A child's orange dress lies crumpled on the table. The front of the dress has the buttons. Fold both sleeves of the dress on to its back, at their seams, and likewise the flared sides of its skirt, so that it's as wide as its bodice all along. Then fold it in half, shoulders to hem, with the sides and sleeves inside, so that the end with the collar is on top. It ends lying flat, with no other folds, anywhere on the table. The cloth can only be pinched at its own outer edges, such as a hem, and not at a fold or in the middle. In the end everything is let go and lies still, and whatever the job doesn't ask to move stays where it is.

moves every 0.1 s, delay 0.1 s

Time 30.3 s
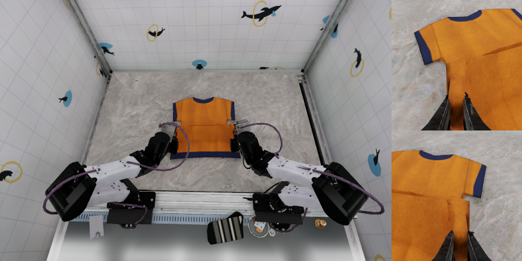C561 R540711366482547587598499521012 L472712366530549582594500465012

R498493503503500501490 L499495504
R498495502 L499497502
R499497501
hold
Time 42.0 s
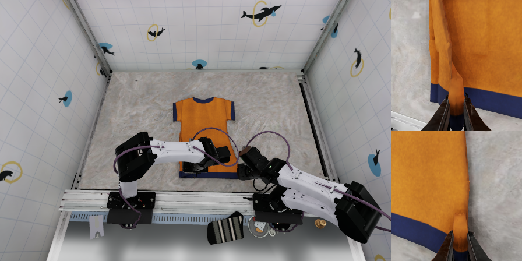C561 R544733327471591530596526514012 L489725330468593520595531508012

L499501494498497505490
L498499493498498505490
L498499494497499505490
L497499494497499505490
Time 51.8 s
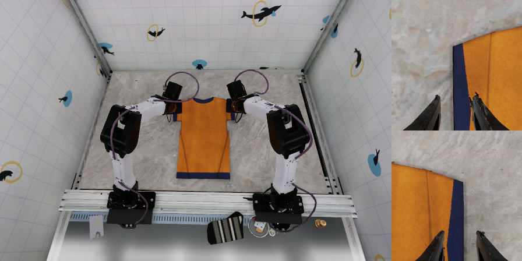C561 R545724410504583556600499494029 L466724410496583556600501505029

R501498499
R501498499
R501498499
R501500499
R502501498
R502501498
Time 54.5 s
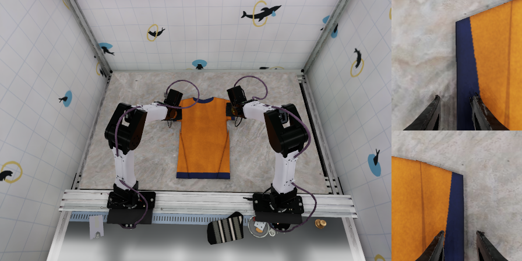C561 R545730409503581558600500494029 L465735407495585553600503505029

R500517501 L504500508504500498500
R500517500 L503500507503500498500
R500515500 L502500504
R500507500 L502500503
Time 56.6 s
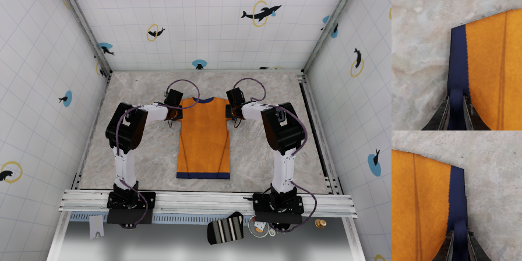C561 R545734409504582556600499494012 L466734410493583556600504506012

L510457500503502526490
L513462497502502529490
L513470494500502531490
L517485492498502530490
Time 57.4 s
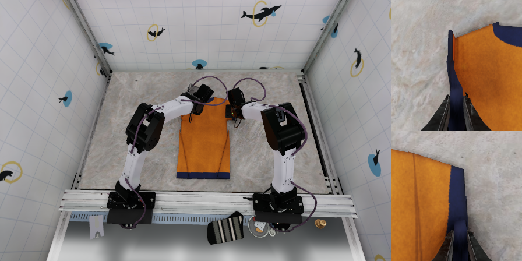C561 R545734409504582556600499494012 L485722411469573561591541498012

L499499495500499511490
L502501497500500509490
L504503496500500507490
L504501496500500506490
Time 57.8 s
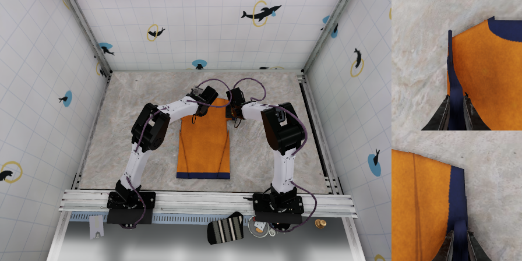C561 R545734409504582556600499494012 L486725411465572561589546498012

L503498498501500506490
L503498498501500506490
L503498498501500506490
L503498498501500506490
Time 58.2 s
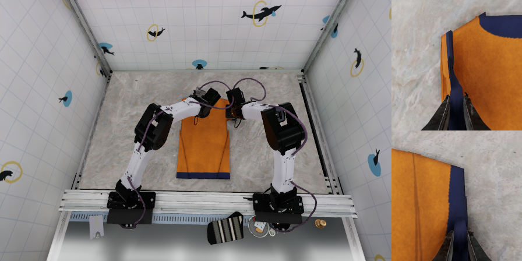C561 R545734409504583556600499494012 L488727411465571561588547497012

L501496497501500505490
L499494497501500505490
L498493497501500505490
L497493497501500504490
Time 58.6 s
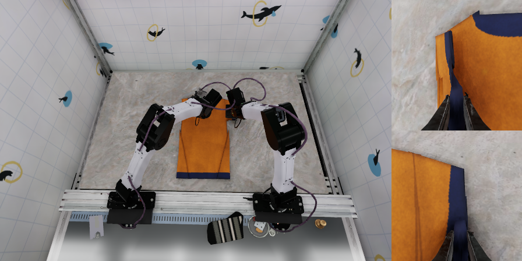C561 R545734409504583556600499494012 L489727411464571561588547496012

L497493497501500504490
L497493497501500505490
L498494497501500504490
L498494498501500503490
L499495500
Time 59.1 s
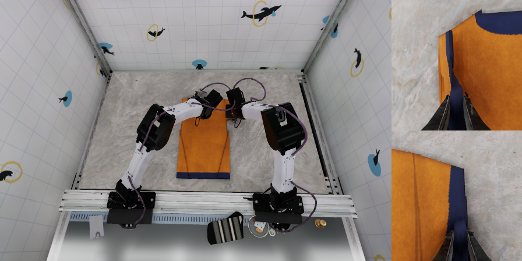C561 R545734409504583556600499494012 L488727410462569561586550496012

L499496501
L500496501
L500497501
L501497501
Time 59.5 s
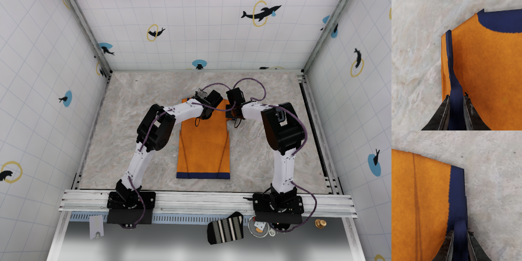C561 R545734409504583556600499494012 L488726410461569561586551497012

L501497501
L501497501
L501497501
L501498501
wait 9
L504488494499498497518
L508478487499496494518
L506479490497492487515
L501486493494489482500
L495494498492486479500
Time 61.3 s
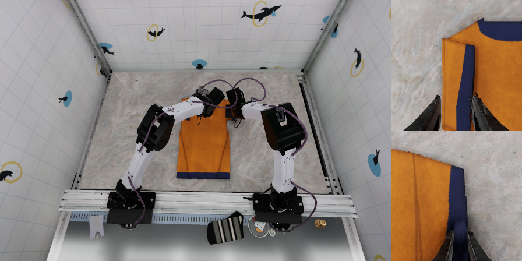C561 R545734409504583556600499494012 L491721409464572560590544501028

L492500501491485478500
L487504503490483478500
L488508502489483478500
L491510501489483478500
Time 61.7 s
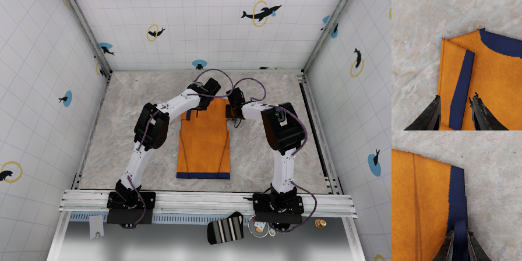C561 R545734409504583556600499494012 L489717412472581552596524514028

L493514499488483478500
L493518499487483478500
L493521500486483479500
L493525500485483479500
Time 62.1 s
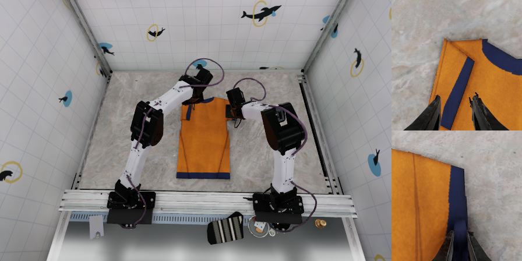C561 R545734409504583556600499494012 L487714415483588545596504528028

L494528500484483480500
R499491500500500492490 L494530498483483480500
R498482500501500484490 L495529498483482480500
R496475500501499477490 L495528497482482480500
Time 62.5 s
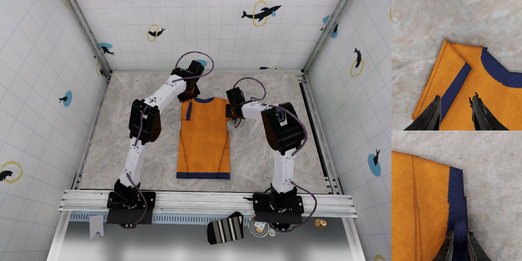C561 R545732410508582557600495493012 L484715419494593536589488544028

R495476496500499473490 L496527498482482479500
R498481493499500470490 L496527498482482479500
R501486491497501468490 L496528497482482479500
R497495490496501466490 L497528496482482479500
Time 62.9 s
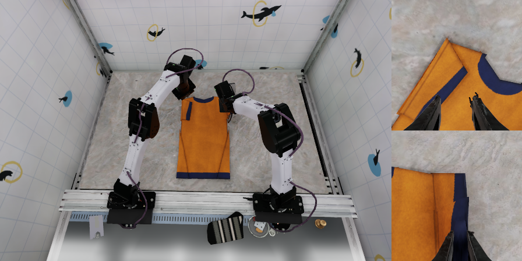C561 R539719413524575562596474494012 L482715422507596528576477560028

R493500489495501465490 L498527497481482479500
R485508488495501466490 L499527497482483480500
R483511488495501468490 L500526497482485482500
R485513488495501472490 L500527493483487484500
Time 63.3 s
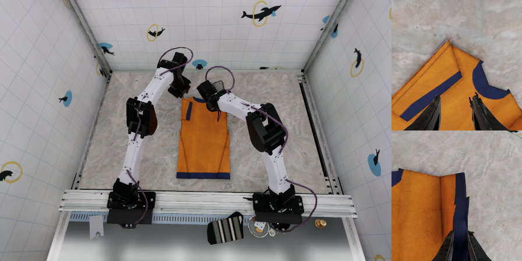C561 R530716413542566563586449496012 L480717425519596521560471574028

R493519488495502477490 L501525493485490486500
R500521489496502482490 L501524492486492488500
R503523491496502485490 L501525492486493490500
R502522492496502488490 L501525493487494491500
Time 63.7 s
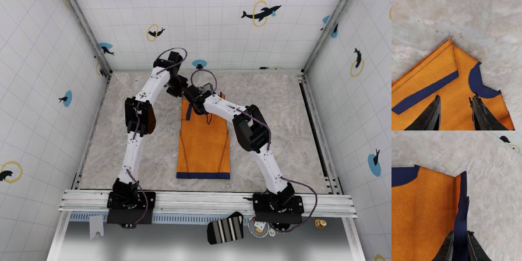C561 R525718412550560562578438497012 L480717425526595518551470581028

R500520493497501490490 L500525493488495492500
R499519493497501491490 L500523492489496493500
R499520492497500491490 L499522493489496493500
R499520493498500491490 L499523493489496493500
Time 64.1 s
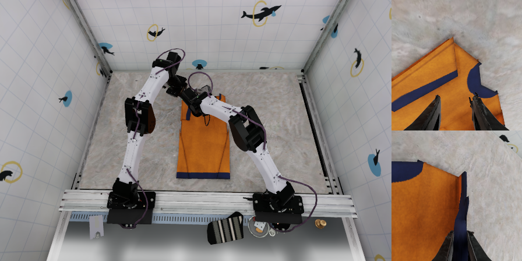C561 R523720412552559562576435498012 L480718426529594517547471583028

R499521493497500491490 L499523494489496493500
R501519493497501492490 L499523493490497494500
R503517494498501493490 L500522493490498495500
R505515493498501493490 L500522492491499496500
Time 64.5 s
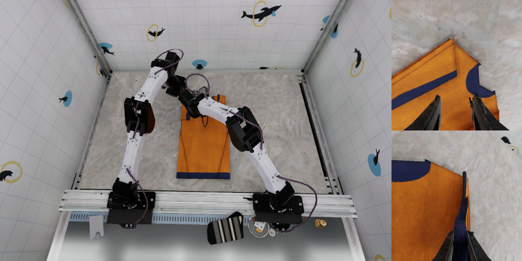C561 R521722412553558562575433498012 L480718426531594516544471585028

R505514493498501493490 L500522492491499496500
R505515493497501493490 L499520493492499497500
R505515493497501493490 L499516493493499498500
R504513494497500494490 L500510494496500499500
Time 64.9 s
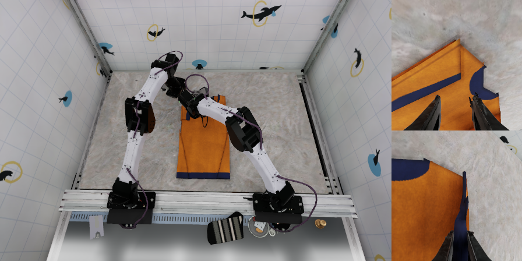C561 R522724411555557561573431498012 L480723425534593511542475587028

R503508496498500496490 L501504496
R502502498 L501500498
R502501499 L501496501
L501496502
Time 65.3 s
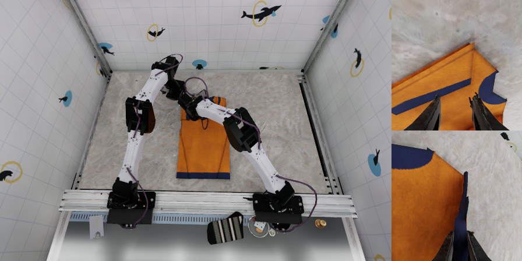C561 R522725410557556560570429499012 L479725424534594508542477588028

L501496502
L501495502
L501496502
L501496502
L501496502
L500496502
L500496502
R494492492499501502519 L500496502
R487483485499502504519 L500495502
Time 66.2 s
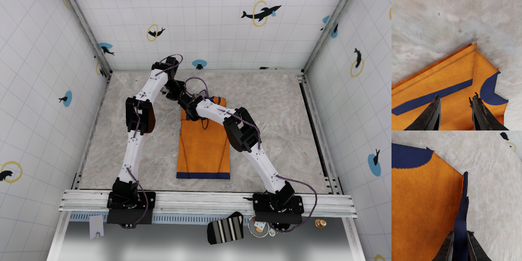C561 R523725410558556560570429499014 L479726423534594507542478588028

R489481489498507512515 L500495502
R492482496498511521500 L500495502
R502492502495515526500 L500495502
R509501504493518529500 L500495502
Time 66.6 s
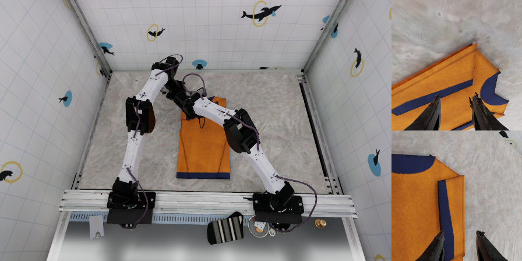C561 R518720408554562557578438494029 L479726423534594507542478588028

R511502507492519530500 L500495502
R508504508492519531500 L500495502
R504505506492519531500 L500495502
R502506505492519532500 L500495501
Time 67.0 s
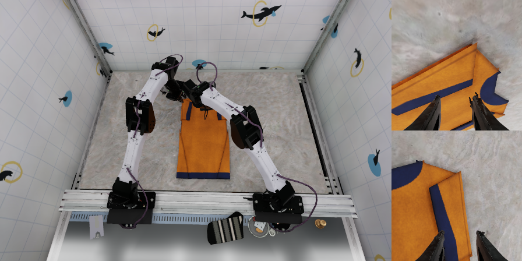C561 R524719412545577545589460479029 L479725423534594507542478588028

R501506504492519532500 L500496501
R500505505492519532500 L500498501
R499503506492520532500
R498502507492520532500 L500503500
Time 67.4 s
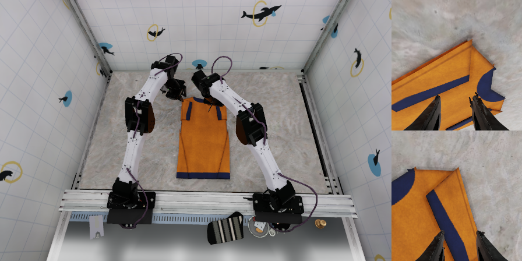C561 R527720415531589534591483462029 L480724424535593509542476588028

R498502506492520531500 L500503500
R498502505491520531500 L500503500
R497501505491520531500 L500503500
R496500507491520532500 L500503500
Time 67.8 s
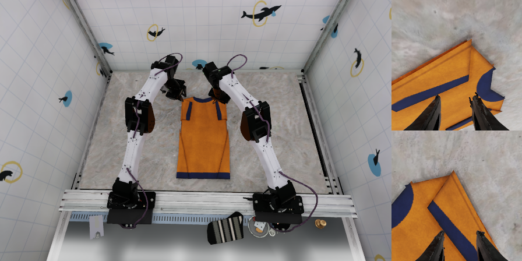C561 R530721418514596525583503444029 L480724424535593509542476588028

R495500507491520532500 L500503500
R494499507491520532500 L500503500
R493500507491520532500 L500503500
R492499509492520533500 L500503500
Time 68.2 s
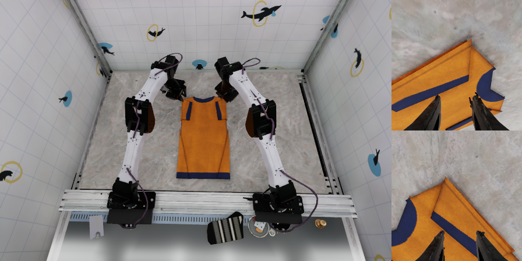C561 R533723420495599516566516427029 L480724424535593509542476588028

R491499512492519533500 L500503500
R492500513492519534500 L500502500
R489494512496513527500 L500502500
R486494508498507520500 L500502500
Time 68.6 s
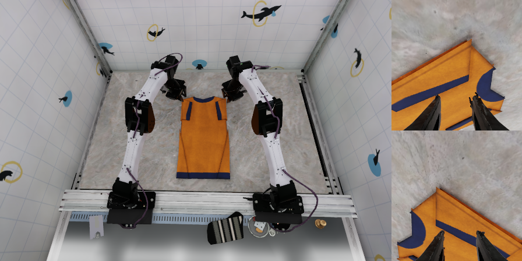C561 R536726422475596511545522413029 L480723424535593509542476588028

R484490506501502514500 L500502500
R484490505501500511500 L500503499
R486491504502499510500 L500503499
R487491505502499509500 L500504499
